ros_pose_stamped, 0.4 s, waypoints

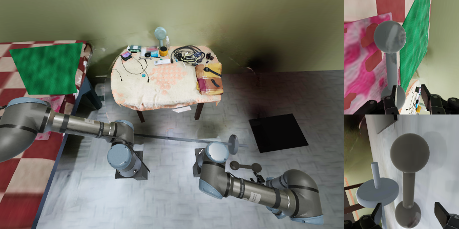R -60 -696 83, 89 20 -41, -43 6 -90, 87. L 321 975 675, 85 -26 -45, 46 -2 89, 45. Camera -199 -15 1469, 48 -2 -88, -5 -100 -1
right_pose: {position: {x: -0.0595, y: -0.6960, z: 0.0832}, orientation: {x: -0.614, y: 0.573, z: -0.309, w: 0.448}}
right_gripper: {position: 0.0872}
left_pose: {position: {x: 0.3209, y: 0.9750, z: 0.6748}, orientation: {x: 0.653, y: 0.548, z: 0.287, w: 0.438}}
left_gripper: {position: 0.0446}

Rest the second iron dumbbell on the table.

right_pose: {position: {x: -0.0304, y: -0.6878, z: 0.0639}, orientation: {x: -0.610, y: 0.580, z: -0.311, w: 0.441}}
right_gripper: {position: 0.0476}
left_pose: {position: {x: 0.3209, y: 0.9749, z: 0.6749}, orientation: {x: 0.653, y: 0.548, z: 0.287, w: 0.438}}
left_gripper: {position: 0.0440}
